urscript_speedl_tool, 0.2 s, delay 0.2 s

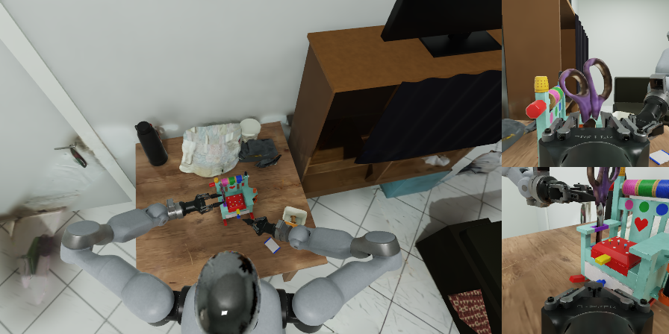R -11 1318 496, -83 38 42, 45 0 89, 0. L -110 1200 556, 96 2 29, 29 0 -96, 34. Camera 1403, 1 86 52, 100 -2 0

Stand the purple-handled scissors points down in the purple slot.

speedl(in_tool([0.000, 0.000, 0.000, 0.00, 0.00, 0.00]), a=5) # right
rq_move(255) # right
speedl(in_tool([-0.040, 0.002, -0.002, 0.04, 0.01, 0.04]), a=5) # left
rq_move(255) # left
